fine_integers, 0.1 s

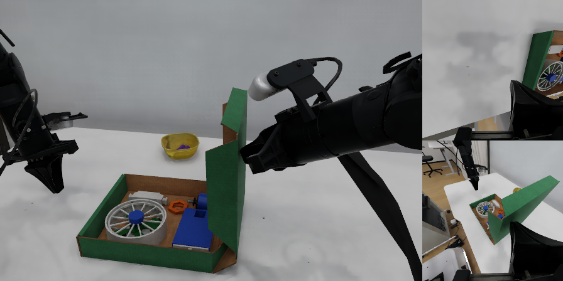R 250 -42 208, 44 71 -54, 85 -52 1, 0. L 300 319 72, 1 -26 -97, 4 -96 26, 0. Camera -167 -73 435, 88 18 -45, 20 -98 0
24985,-4208,20757,-21046,-11825,-11545,0,29988,31880,7174,28760,522,25,0

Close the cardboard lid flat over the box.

25134,-963,21390,-21264,-11546,-11562,0,29965,31874,7131,28757,525,4,0
